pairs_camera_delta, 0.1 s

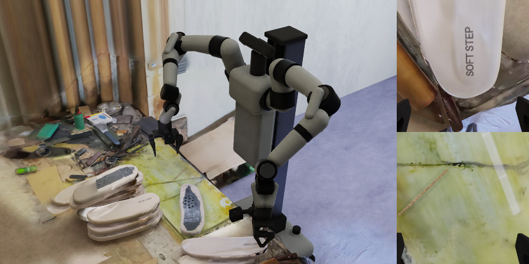R -132 83 1897, 3 94 33, -97 10 -22, 89. L 208 342 1547, 0 83 56, 1 -56 83, 89. Base. Camera 1250, 0 -83 -56

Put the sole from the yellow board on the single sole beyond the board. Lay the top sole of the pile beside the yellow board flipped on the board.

R: position x=+9 y=+8 z=-6 rotation rx=-0.8 ry=+1.1 rz=+0.9 grip=+1 | L: position x=+0 y=+0 z=+0 rotation rx=+0.0 ry=+0.0 rz=-0.1 | base forward=+0 left=+0 turn_left=+0.0
